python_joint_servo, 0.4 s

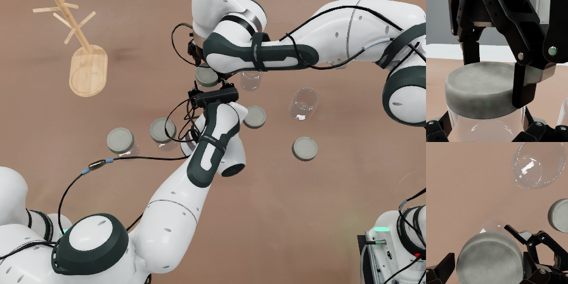R joints 28 45 30 -77 -23 118 101, 483 36 150, 0 2 -100, -65 -76 -1, 89. L joints 60 -72 -116 -112 37 151 -128, 484 40 107, 95 18 -25, 19 -98 0, 85. Camera -91 17 1042, 36 1 -93, -1 -100 -1
right.servo_j([0.480, 0.778, 0.522, -1.340, -0.395, 2.056, 1.765])
right.gripper.move(0.089)
left.servo_j([1.047, -1.263, -2.024, -1.948, 0.651, 2.638, -2.240])
left.gripper.move(0.085)

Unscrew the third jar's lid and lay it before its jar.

right.servo_j([0.481, 0.753, 0.521, -1.378, -0.411, 2.073, 1.803])
left.servo_j([1.054, -1.266, -2.025, -1.937, 0.652, 2.640, -2.237])
left.gripper.move(0.044)
